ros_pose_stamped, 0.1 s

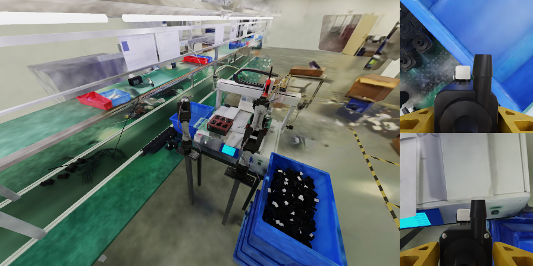R 265 -227 441, 39 -9 -92, -10 -99 6, 39. L 286 444 287, 27 30 -91, 75 -66 1, 40. Camera -639 -262 1052, 66 38 -64, 50 -87 0
right_pose: {position: {x: 0.2648, y: -0.2266, z: 0.4408}, orientation: {x: 0.978, y: -0.041, z: 0.200, w: 0.038}}
right_gripper: {position: 0.0394}
left_pose: {position: {x: 0.2855, y: 0.4438, z: 0.2874}, orientation: {x: -0.891, y: -0.405, z: -0.190, w: 0.082}}
left_gripper: {position: 0.0396}

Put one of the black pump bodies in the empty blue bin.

right_pose: {position: {x: 0.2432, y: -0.2591, z: 0.4463}, orientation: {x: 0.980, y: -0.019, z: 0.196, w: 0.032}}
right_gripper: {position: 0.0283}
left_pose: {position: {x: 0.3072, y: 0.4492, z: 0.2798}, orientation: {x: -0.889, y: -0.412, z: -0.179, w: 0.085}}
left_gripper: {position: 0.0273}
